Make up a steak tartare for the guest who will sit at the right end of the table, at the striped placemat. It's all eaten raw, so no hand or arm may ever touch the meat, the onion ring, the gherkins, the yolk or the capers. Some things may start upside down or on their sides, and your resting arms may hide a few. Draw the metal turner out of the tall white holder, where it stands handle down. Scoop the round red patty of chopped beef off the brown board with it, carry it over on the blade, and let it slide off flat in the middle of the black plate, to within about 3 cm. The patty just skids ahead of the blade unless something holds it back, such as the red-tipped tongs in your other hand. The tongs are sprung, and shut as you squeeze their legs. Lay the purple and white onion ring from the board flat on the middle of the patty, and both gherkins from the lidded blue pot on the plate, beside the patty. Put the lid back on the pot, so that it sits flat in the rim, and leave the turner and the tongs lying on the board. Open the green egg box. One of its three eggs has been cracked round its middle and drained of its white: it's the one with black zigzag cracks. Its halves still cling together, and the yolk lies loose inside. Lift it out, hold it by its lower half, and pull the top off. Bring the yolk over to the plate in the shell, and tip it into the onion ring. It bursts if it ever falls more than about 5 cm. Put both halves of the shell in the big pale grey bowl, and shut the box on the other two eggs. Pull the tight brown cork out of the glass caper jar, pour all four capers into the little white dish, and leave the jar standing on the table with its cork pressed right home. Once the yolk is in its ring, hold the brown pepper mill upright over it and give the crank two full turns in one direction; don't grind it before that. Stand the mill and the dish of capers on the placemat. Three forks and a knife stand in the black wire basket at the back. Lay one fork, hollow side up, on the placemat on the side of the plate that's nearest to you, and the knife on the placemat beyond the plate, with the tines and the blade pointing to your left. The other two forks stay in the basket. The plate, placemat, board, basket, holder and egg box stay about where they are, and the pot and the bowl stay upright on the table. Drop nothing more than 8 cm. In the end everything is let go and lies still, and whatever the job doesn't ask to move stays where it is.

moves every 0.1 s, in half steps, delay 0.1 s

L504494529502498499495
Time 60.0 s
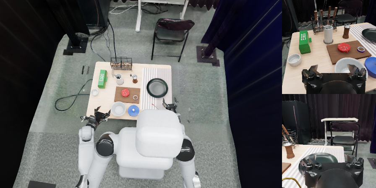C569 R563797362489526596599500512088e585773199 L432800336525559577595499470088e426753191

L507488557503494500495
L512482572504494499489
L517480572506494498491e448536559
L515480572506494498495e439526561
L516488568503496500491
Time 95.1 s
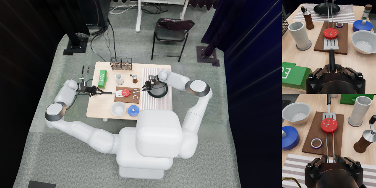C569 R505821383442581494488499599022e597705334 L420818374569572507511500401019e379713294

L541500502e498510494
L544498502
L543498500
L541498502
L525498502
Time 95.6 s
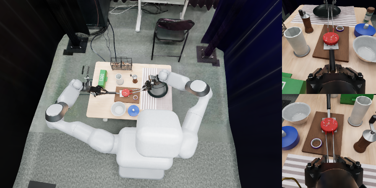C569 R505821383442581494488499599022e598705334 L430819374569572507511499401019e379714294

L511498501
R508494501 L498500501500500494490
R517488501 L496504501501500489490
R527474503 L490500498501498489490
R527466501 L489494496501498492490
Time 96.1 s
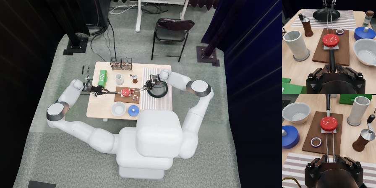C569 R508819384442581494488499599022e599703333 L432818375573568507511499401019e379715295

R523468502 L490488498501500492490
R526462499 L490478498501500492490
R531450499e533482480 L490468501501500492490
R521464503e522492486 L494476502
R500486500 L495490504
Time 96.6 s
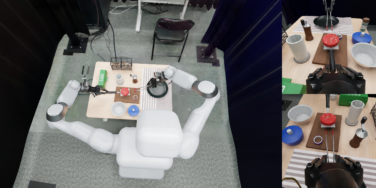C569 R516808385442581495488498599022e605698329 L430813374578562508511499401019e379715294

R495500494
R495500497
R495500497
R497500497
hold
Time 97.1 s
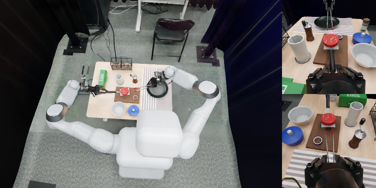C569 R516808385442581494488498599022e607697328 L430813374578562508511499401019e379715294

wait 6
R501500480499500498500
R504498459
R507498441500496497500
R511500430
R505500454
R506500452500498497500 L524500506
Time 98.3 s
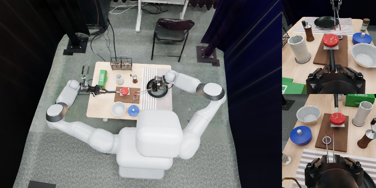C569 R517808372443582492486500599022e612695324 L430813374578562508511499401019e379715294

R510498441503498497500 L548498509500500503490
R505498454e529504478 L538500504
R501502480e513512491 L546498505
R496498498 L559500510
L565498508
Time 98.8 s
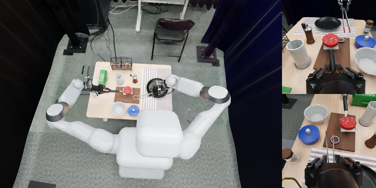C569 R518808364444583493486499599022e617694320 L439813377577563509512499401019e379715295

L565498508500502503490
L566500512e505510509
L565496508e506514510
L565498508
L568502508498500504490
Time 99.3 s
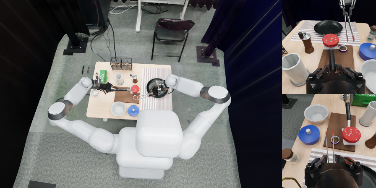C569 R518808364444583493486499599022e617694320 L455811380576564509512499401019e381716298

L563500506
L566496509
L566498512
L563496509e513516521
L563496509500502503490e514518519
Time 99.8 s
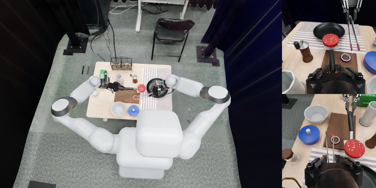C569 R518808364444583493486499599022e617694320 L471811382575566508512499401019e384717304

L567502511
L566498506
L562500507
L564502510500500503490
L562498507
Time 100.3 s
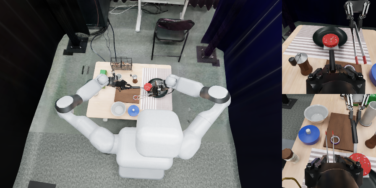C569 R518808364444583493486499599022e617694320 L488811386573567508512499401019e389720311

L565496508e522520526
L567498513e526524527
L563500509500500503490
L534508502499500508490
L514510501499500514490
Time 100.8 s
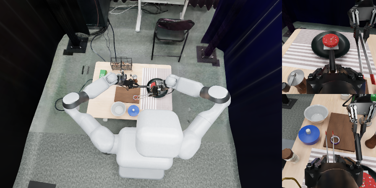C569 R518808364444583493486499599022e617694320 L502810388572569508512499401019e396722318

L510516502499500520490
L516520500498502523490
L518512500498502523490
L517502501498502523490
L517488504500502521490
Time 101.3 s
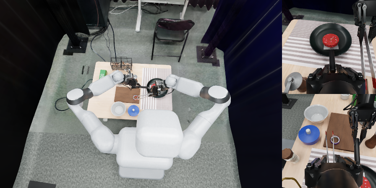C569 R518808364444583493486499599022e617694320 L505813388559581506512499401019e401720324

L515480503499502520490
L516478500497502521490
L516478500498502523490
L518478500498500523490
L518478500498500523490e561428537
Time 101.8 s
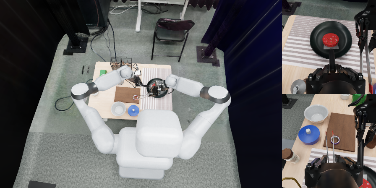C569 R518808364444583493486499599022e617694320 L509806389543590505512499401019e409713331

L511490501498502513490e542440524
L492500507501502507490
L480508504
L479506500
L472504498e498468494
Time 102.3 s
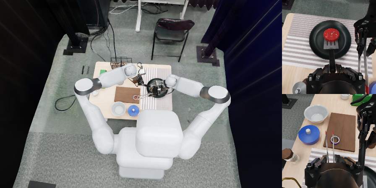C569 R518808364444583493486499599022e617694320 L511804389537593503512499401019e416704335

L469502498501500504490e500456494
L462500501501500507490
L467500499
L466502498
L468502496501500504490e501462492
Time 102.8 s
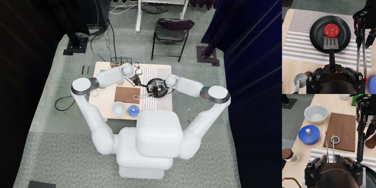C569 R518808364444583493486499599022e617694320 L504803388535594503512499401019e414697333

L469502498e506454495
L466500500
L467484499
L472470498e498458486
L481476503e509454492
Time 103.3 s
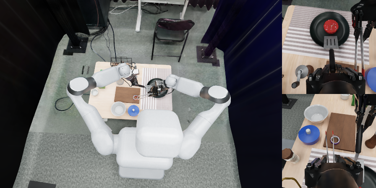C569 R518808364444583493486499599022e617694320 L498801387534594503512498401019e412690330

L483482502
L487482498
L492480499
L491484502e517464496
L492490499e521458497
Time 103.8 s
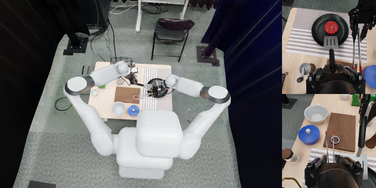C569 R518808364444583493486499599022e617694320 L496794387535594503512498401019e413682328

L487492503502500506490
L489494502
L493492501
L492492499e519472497
L493496501e523468499
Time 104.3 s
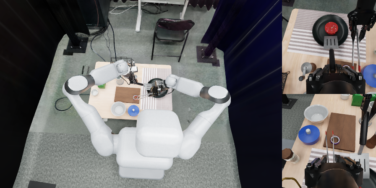C569 R518808364444583493486499599022e617694320 L495791387534594503512499401019e415677327

L490502504
L493504501
L496504501
L496504501
L496504501
L496504501
L496502501
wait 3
R496498501501500492500
R491494502503500482500
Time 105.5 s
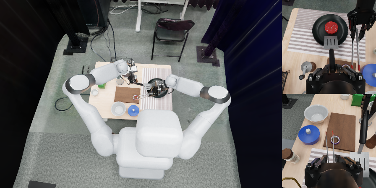C569 R518808364445583493486499599022e616694321 L494791387533594503512500401019e418673327

R481486503503500476500
R480484504502502472500
R478484506504500470500
R480484504504500470500
R487490503503500485500
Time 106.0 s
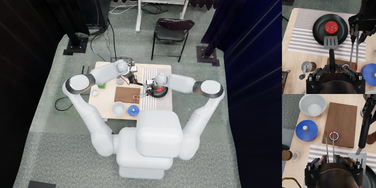C569 R514805365471595496487500599022e604686327 L494791387533594504512500401019e418673327

R494494505
R505500503
R504502502
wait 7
R503518503
R503538503498502501500
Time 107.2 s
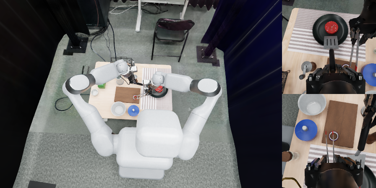C569 R514805366471596497487499599022e600684329 L494791387533594504512500401019e418673327

R502546499
R500540497e482506510
R499522498500500500490e484496506
R503506500
R500498503500500500485
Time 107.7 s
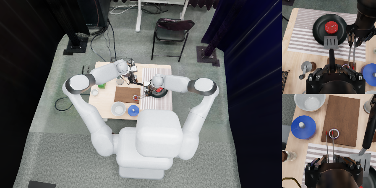C569 R514813366471596496488500599019e598687331 L494791387533594504512500401019e418673327

R498498501500500500488
R499498498500500500491
R499498498500500500491
R499498498500500500491
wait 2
R499484498
R499468498
